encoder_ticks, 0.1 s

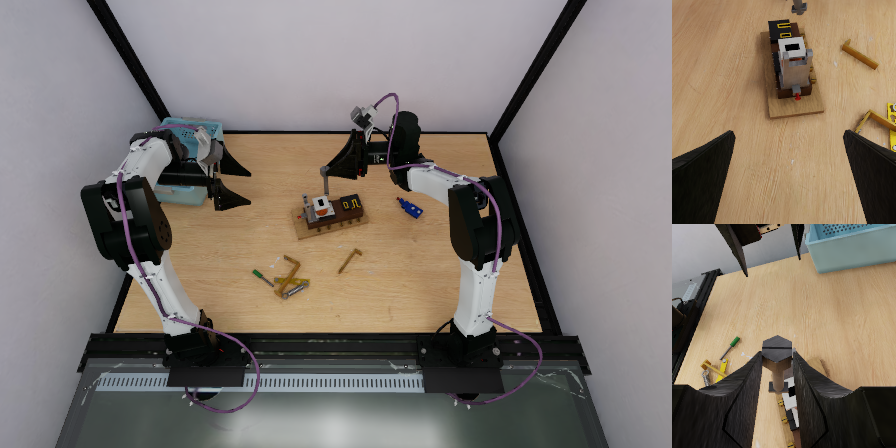R joints 19 119 82 33 -73 15, 408 10 225, -4 100 -2, 95 3 -32, 24. L joints 12 116 94 -85 76 106, 374 226 193, 13 -96 -24, -99 -14 2, 89. Camera -119 -3 849, 50 0 -86, 0 -100 0
2267,3405,2976,2420,1213,2214,24,2183,3371,3113,1079,2907,3259,89

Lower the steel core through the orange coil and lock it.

2280,3470,3016,2539,1087,2125,10,2183,3371,3113,1079,2907,3259,89
